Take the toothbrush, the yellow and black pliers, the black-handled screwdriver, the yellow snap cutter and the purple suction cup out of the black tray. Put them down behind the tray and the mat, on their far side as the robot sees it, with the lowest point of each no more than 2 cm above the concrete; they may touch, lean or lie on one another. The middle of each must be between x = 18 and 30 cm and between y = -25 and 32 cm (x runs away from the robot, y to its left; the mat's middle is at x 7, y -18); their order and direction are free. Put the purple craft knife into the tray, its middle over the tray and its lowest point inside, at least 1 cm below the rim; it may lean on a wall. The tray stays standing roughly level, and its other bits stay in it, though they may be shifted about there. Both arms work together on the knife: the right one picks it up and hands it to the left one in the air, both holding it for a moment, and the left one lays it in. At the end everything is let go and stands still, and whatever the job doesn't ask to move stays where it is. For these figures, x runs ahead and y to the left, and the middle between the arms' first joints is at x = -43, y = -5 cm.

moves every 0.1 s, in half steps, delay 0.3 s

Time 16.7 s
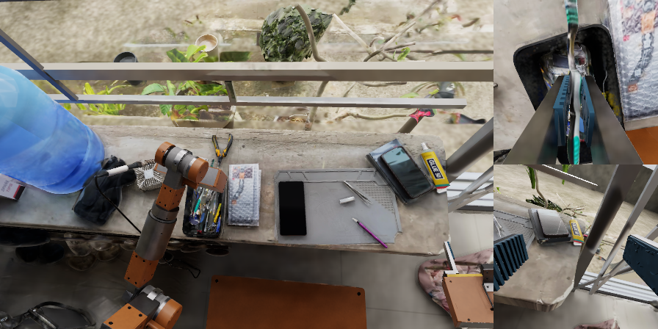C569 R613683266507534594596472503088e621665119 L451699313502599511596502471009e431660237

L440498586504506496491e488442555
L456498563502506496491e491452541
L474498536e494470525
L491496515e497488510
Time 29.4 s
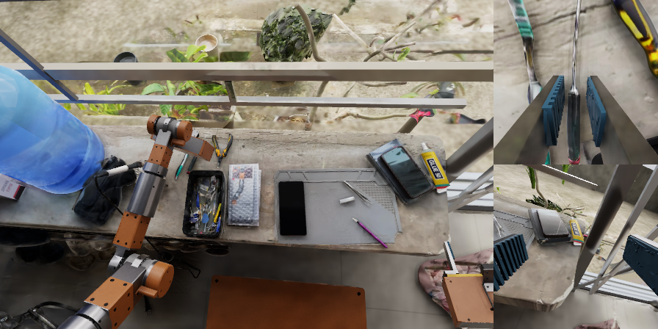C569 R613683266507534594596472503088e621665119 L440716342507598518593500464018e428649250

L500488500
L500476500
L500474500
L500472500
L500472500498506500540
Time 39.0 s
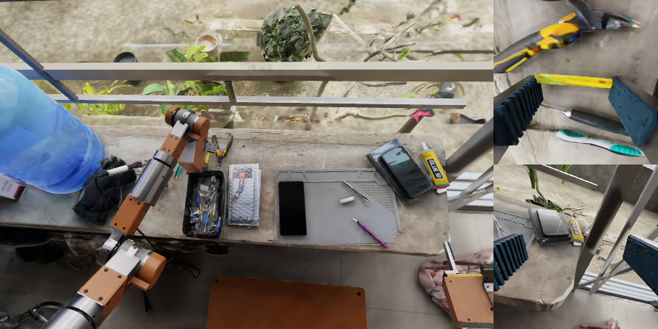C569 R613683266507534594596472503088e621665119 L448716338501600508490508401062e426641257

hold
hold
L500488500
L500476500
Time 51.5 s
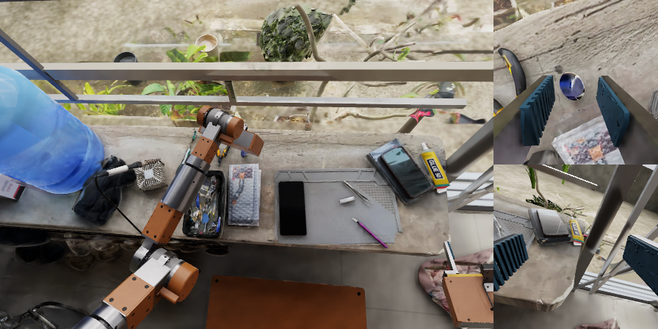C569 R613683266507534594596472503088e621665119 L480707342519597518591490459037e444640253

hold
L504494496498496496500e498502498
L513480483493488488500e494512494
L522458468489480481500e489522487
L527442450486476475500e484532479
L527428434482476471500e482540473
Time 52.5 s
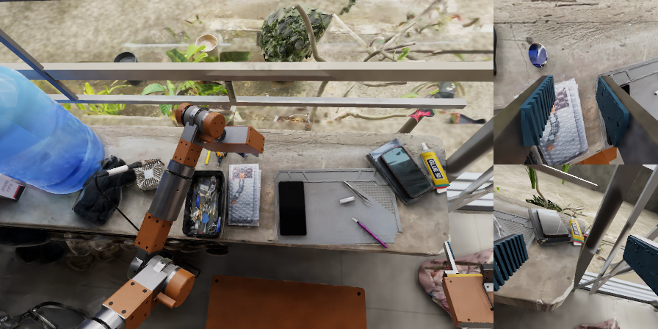C569 R613683266507534594596472503088e621665119 L486692329537592510592465482036e440646249

L499472458491496493500e491514489
L499490486e496506496
hold
hold
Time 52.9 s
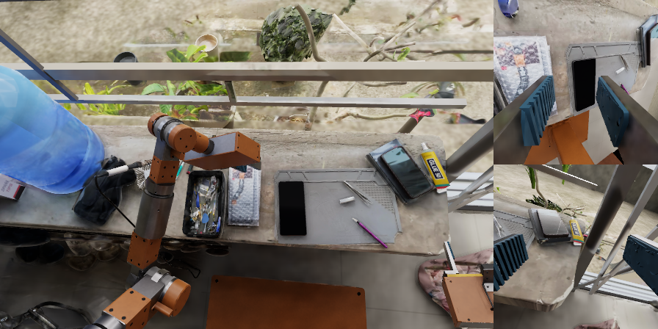C569 R613683266507534594596472503088e621665119 L488679314549587503587451494036e437652244

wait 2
R496502504e500502506
R483512513494498504500e503510520
R465524522489494509500e507520540
R448530534485490511500e508526558
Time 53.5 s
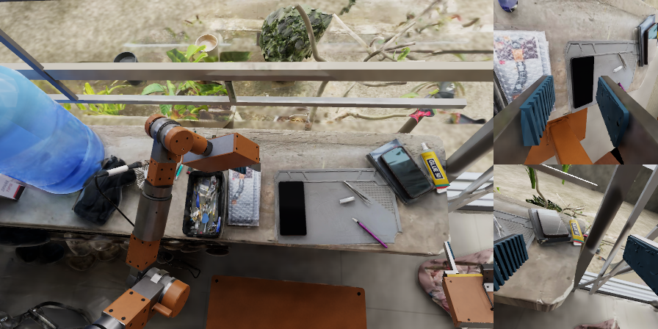C569 R613683266507535594596472503088e621666120 L488678313550587503587450495036e437653244

R433536541481486511500e511532577
R419538544477482512500e515532593
R409536541473478510500e518530607
R404532535470474508500e518524619
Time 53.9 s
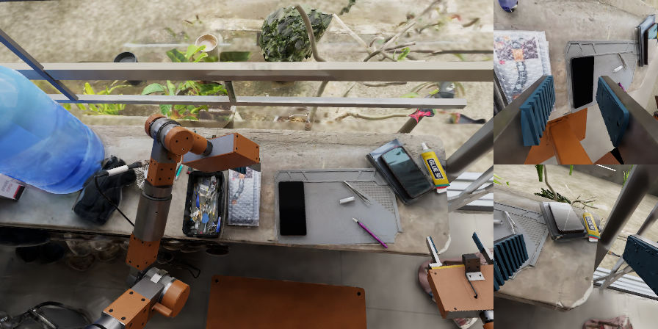C569 R605689271500544590597480510088e622669129 L488679313550587503587450495036e437653244

R406526527468472504500e519518627
R415520516468470498500e521508631
R428514507467468492500e521498633
R448510498467468488500e521488629
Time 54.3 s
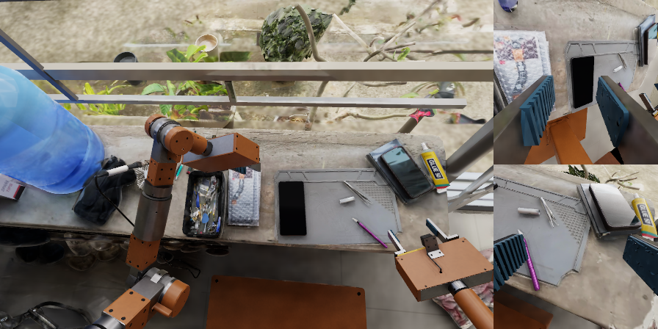C569 R585698277482563575595491530088e625675151 L488679313550587503587450495036e437653244

R465502492469470484500e519480623
R483496487471474482500e518474613
R497490486475476482500e517470601
R509486487479480481500e516468585
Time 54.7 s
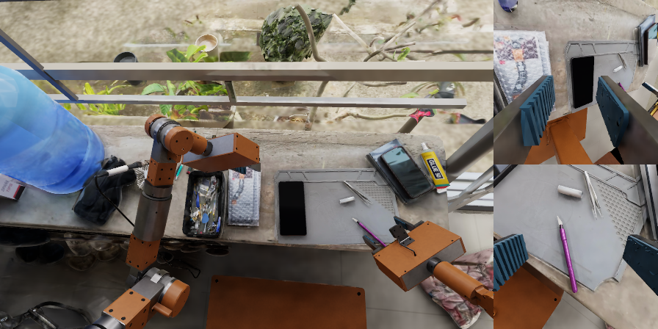C569 R571703276471582550585497553088e630674177 L488679313550587503587450495036e437653244

R515486489483486483500e513470569
R514488493489490487500e510478549
R510492495493494492500e504486528
R504496500e501494512
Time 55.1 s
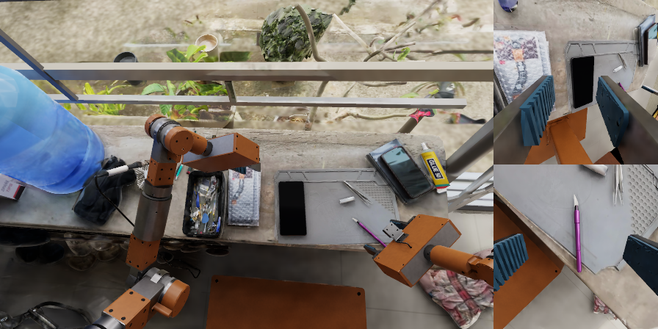C569 R571701272477593529574498567088e633669197 L488679313550587503587450495036e437653244

hold
hold
hold
hold
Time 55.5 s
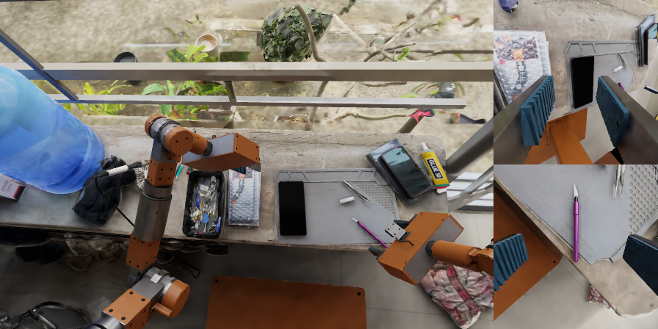C569 R573700271480595524572497569088e634666203 L488679313550587503587450495036e437653244

R506510496492500495460
R513520491485500489460
R514522493485502487460
R508512495491502493460
R502514498492500495470
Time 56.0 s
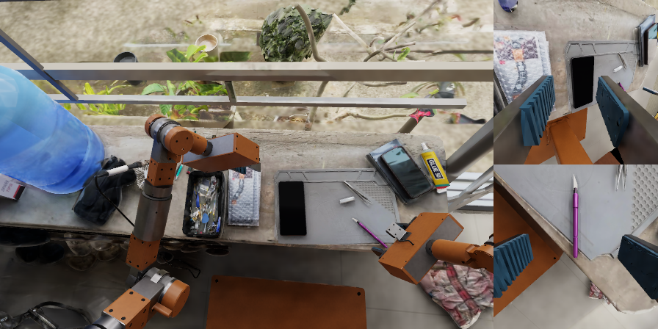C569 R574702270483597520572498569073e634665204 L488679313550587503587450495036e437653244

R506524498485500489482
R506526498483502487493
R500514500491502493500
R498516500
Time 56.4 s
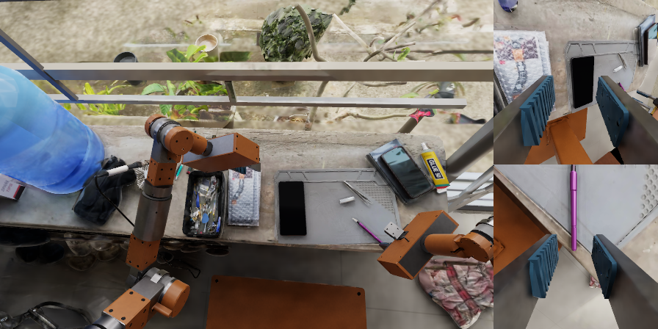C569 R576706269490599511572499569029e632665208 L488679313550587503587450495036e437653244

R500524500
R502528498
R500528498
R500526498
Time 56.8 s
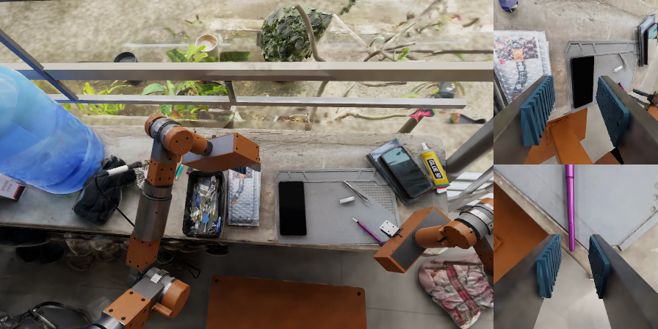C569 R577710269495600506573500568024e629664211 L488679313550587503587450495036e437653244

R500514498
R500512498
R500516500
R500510500498498500476
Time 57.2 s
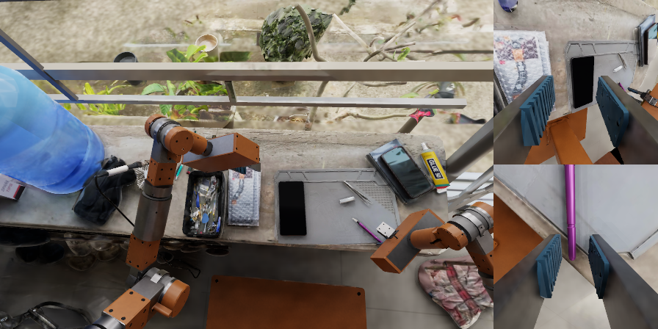C569 R577715269495600506573500568024e629665208 L488679313550587503587450495036e437653244

R500502500498498500476
R500500500500500500485
R500502498500502500493
R500502498500502500493
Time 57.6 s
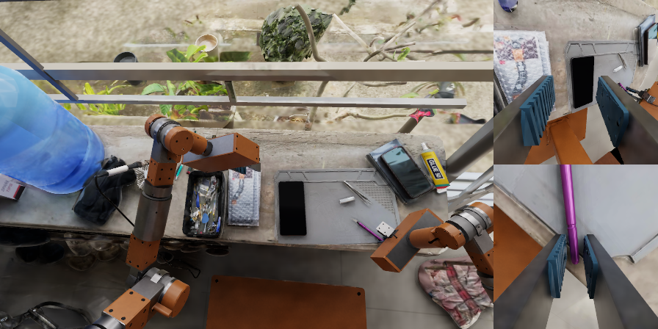C569 R577717269496600506573499569011e629666208 L488679313550587503587450495036e437653244

R500500498500500500493
R500488498
R498478500
R498472502
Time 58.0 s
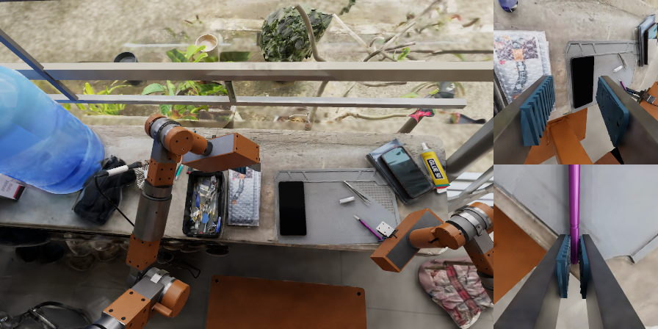C569 R577717269495600506573499569007e629666208 L488679313550587503587450495036e437653244

R500470500
R500472500
R500472502
R500482502
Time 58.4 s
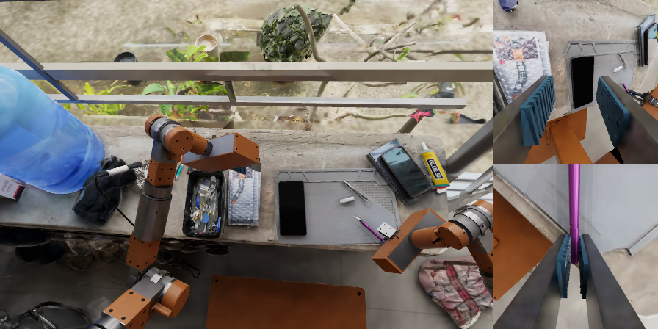C569 R577713268496600505573500569007e629665209 L488679313550587503587450495036e437653244

R500492502
hold
hold
hold
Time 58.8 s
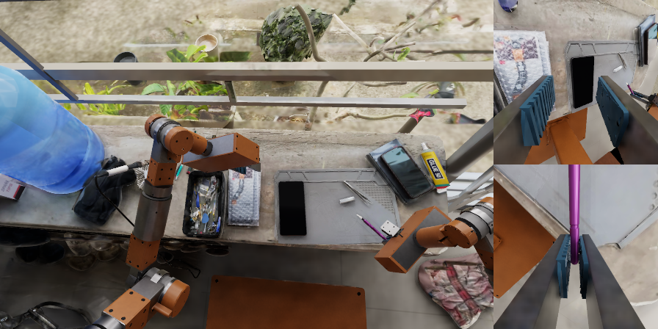C569 R577708269496600505573500569007e629664211 L488679313550587503587450495036e437653244

hold
hold
hold
hold
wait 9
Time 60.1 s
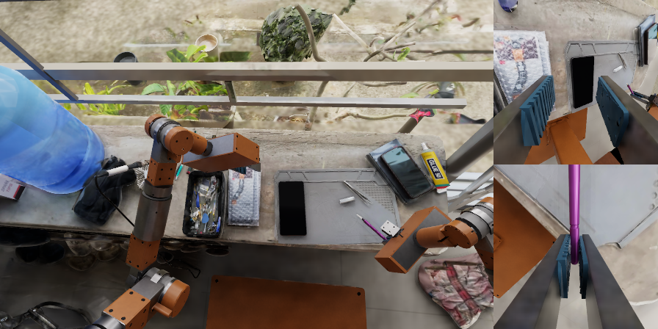C569 R577708269496600505573500569007e628664211 L488679313550587503587450495036e437653244

hold
R486502503498502506494e494502500
R449506512495504518494e480504505
R399506521491508537494e461506515
R354498530484514551494e441508520
R324484540478520564494e423508523
R307466548475528572494e415506522
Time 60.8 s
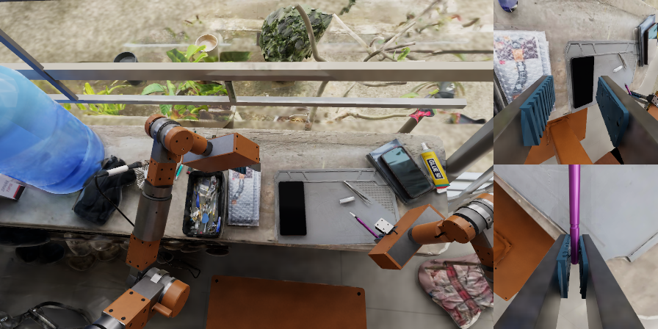C569 R566709271481598502574513566007e624665213 L488679313550587503587450495036e437653244

R307452556469534574494e409504520
R318440561465536573494e407500521
R338436566463538567494e411496516
R368442565462538557494e419494512
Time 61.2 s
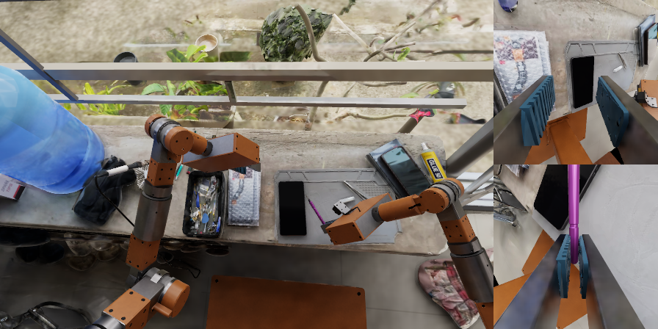C569 R531704280440580495568555548007e611666216 L488679313550587503587450495036e437653244

R398454559465534547494e430494507
R429470545472526534494e448494504
R460486525483516519494e470496502
R484496507492506507494e488498501
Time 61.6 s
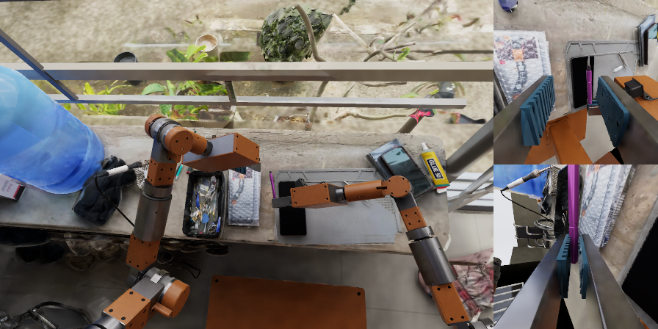C569 R500691294410543501542590512007e594665219 L488679313550587503587450495036e437653244

hold
hold
hold
hold
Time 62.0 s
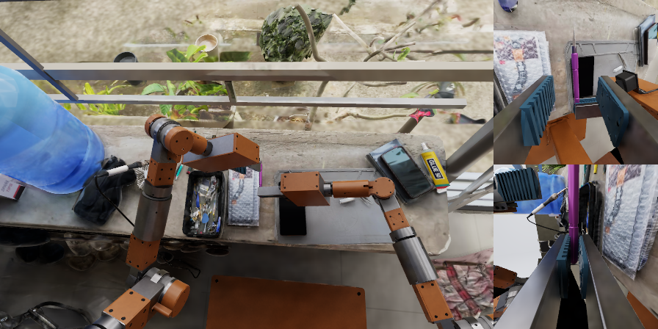C569 R492688299405531507531595498007e587664220 L488679313550587503587450495036e437653244

L516524501e505506492
L542572503e518516477
L546584499e520518475
L524544494e511510485
L504508498
hold
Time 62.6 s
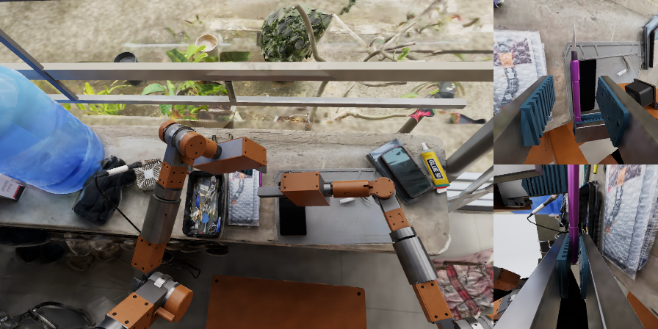C569 R492688299405531507531595498007e587664220 L494690313550587503587451496036e438654242

hold
hold
L500500500500500500463
L500500500500500500463
L500500500500500500473
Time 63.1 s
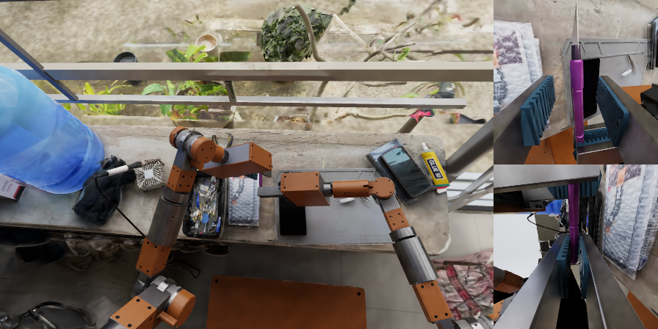C569 R492688299405531507531595498007e587664220 L495691313550587503587451495036e439655240

L500500500500500500485
L500500500502502500493
L500502500502502500493
L500500500500502500493
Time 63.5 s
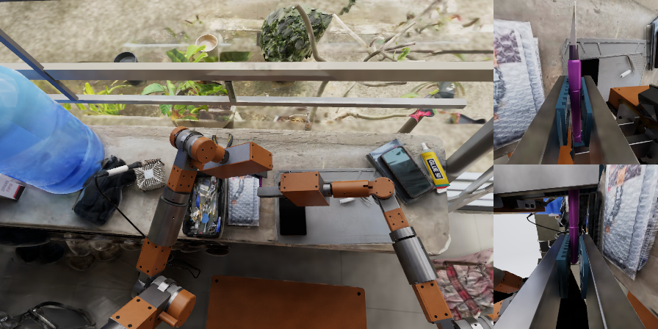C569 R492688299405532507531595498007e587664220 L495691313550587503587450497008e440655240

hold
hold
hold
hold
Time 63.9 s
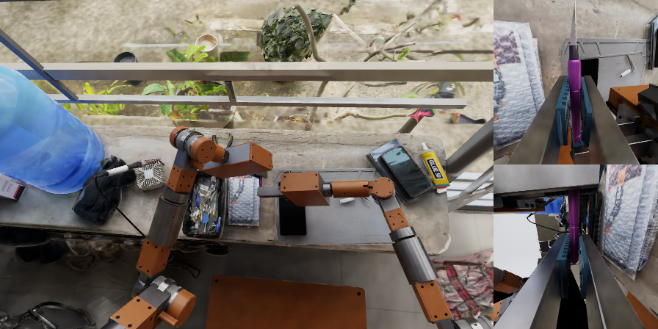C569 R492688299405531507531595498007e587664220 L495691313550587503587450496008e440655240

R500500500500500500526
R500500502500500500526
R500500500502498500518
R500500500502500500506
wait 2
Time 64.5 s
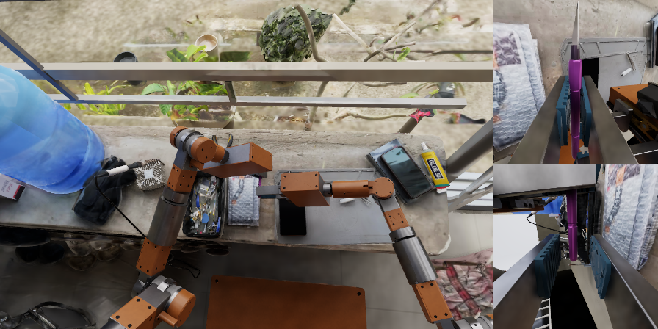C569 R492688299405532506531595498029e587664220 L495691313550587503587450494007e439655240

hold
hold
hold
hold
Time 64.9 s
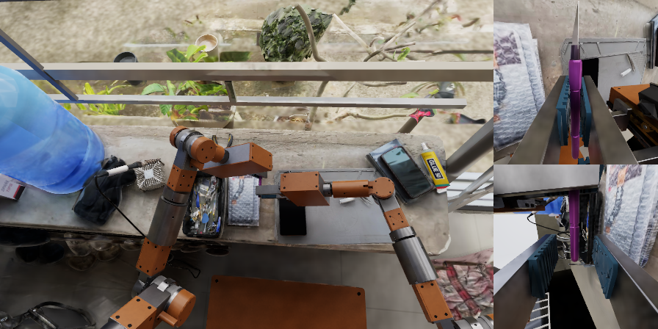C569 R492688299405531507531595498031e587664220 L495691313550587503587450494007e439656240

hold
L475514492501500510493e493510492
L418540470504502532493e474526478
L358556444506502556493e455544463
L330552428505500564493e447548454
L351532430504500556493e451542453
L402516451503500538493e466528468
L464506478501500514493e485512485
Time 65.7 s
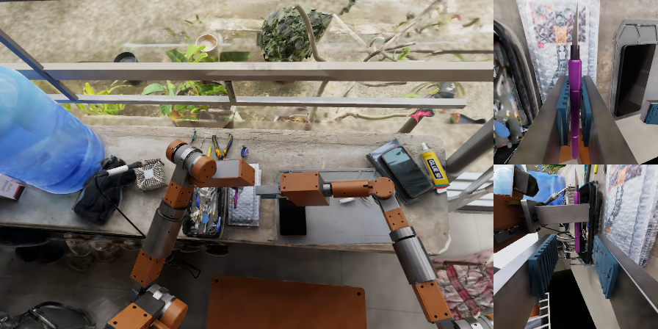C569 R492688299405531507531595498031e587664220 L473698305522597505597478493007e434661236

L494502494
hold
hold
hold
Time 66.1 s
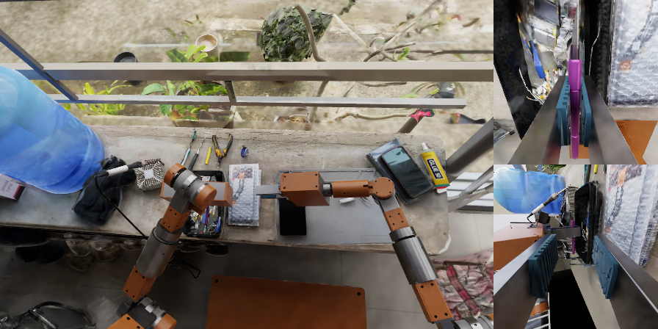C569 R492688299405531507531595498031e587664220 L456702297500600506600501493007e427666230

L500512500
L500524500
L500530498
L500528498
L500528498
L498530500
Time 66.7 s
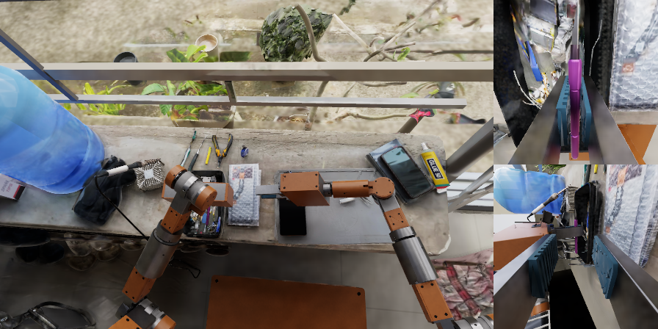C569 R492688299405531507531595498031e587664220 L456704297500600507600500493007e427667229

L498530500
L500524498
L500518498
L500514500
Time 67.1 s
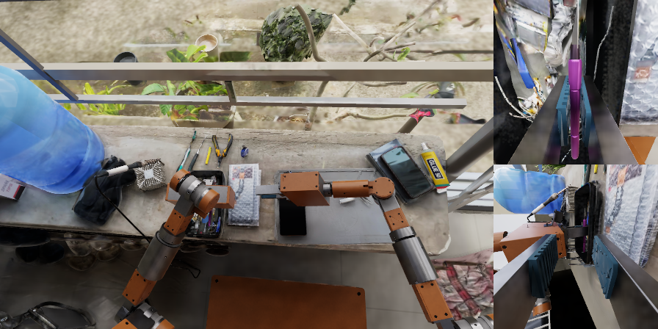C569 R492688299405531507531595498031e587664220 L456711297500600507600500493007e426668227

L500508500500500500514
L500504498500500500513
L500500500500500500508
hold
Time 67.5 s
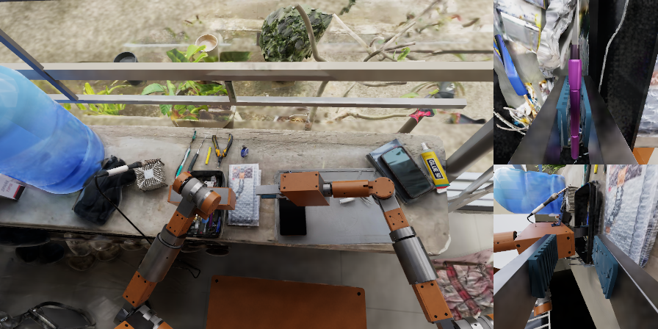C569 R492688299405531507531595498031e587664220 L456714297500600506600500493009e425669226

hold
hold
L500488500
L500476500
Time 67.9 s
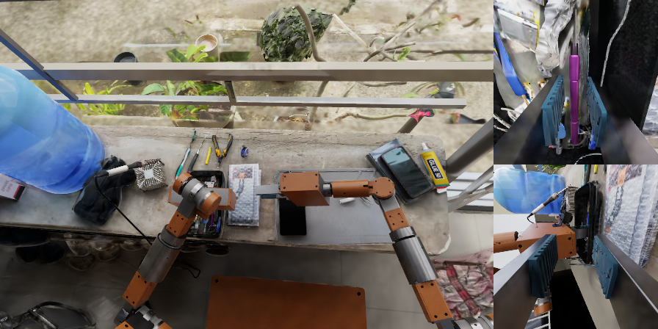C569 R492688299405531507531595498031e587664220 L456714297500600506600500493019e425669226

L500472500
L500472500
L500470502502500500510
L502470502502500500510
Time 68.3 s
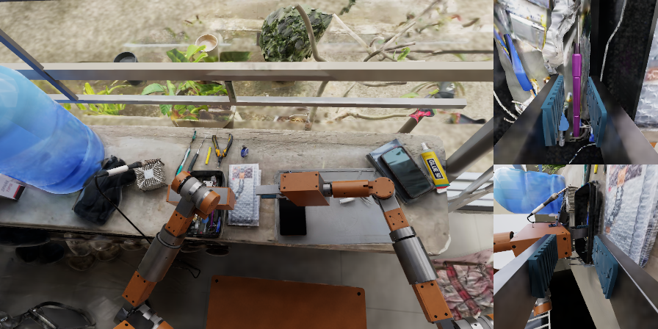C569 R492688299405531507531595498031e587664220 L456712296500600506600501493019e426668226

L502472502500500500505
L500472502
L500470502
L502470502
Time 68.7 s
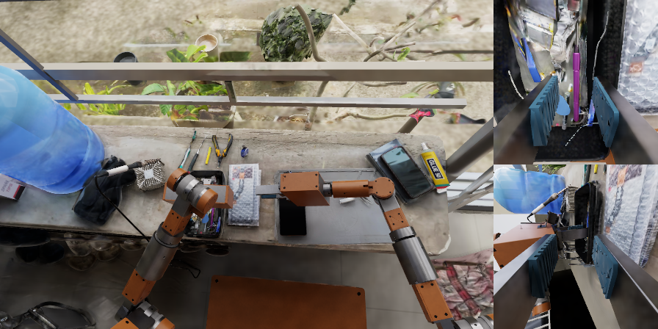C569 R492688299405531507531595498031e587664220 L456706296500600507600501493029e426667228

L502470502
L500484500
L500496500
hold
